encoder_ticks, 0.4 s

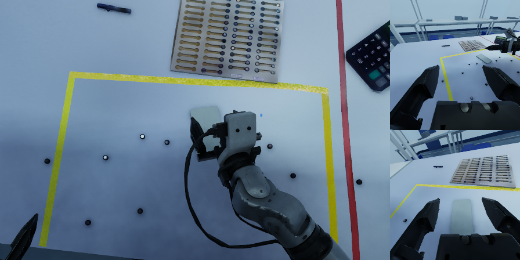R joints -24 -23 32 -16 55 27 -35, 335 -28 91, 84 34 -43, 25 -94 -24, 80. L joints 16 18 77 -41 -22 47 -81, 160 280 193, 90 -36 -25, -36 -93 3, 80. Camera 159 2 691, 25 1 -97, 3 -100 -1
1773,1789,2412,1863,2675,2353,1652,80,2234,2258,2920,1585,1795,2579,1128,80

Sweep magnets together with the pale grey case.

1707,1791,2574,1899,2721,2333,1461,80,2234,2258,2920,1585,1795,2579,1128,80
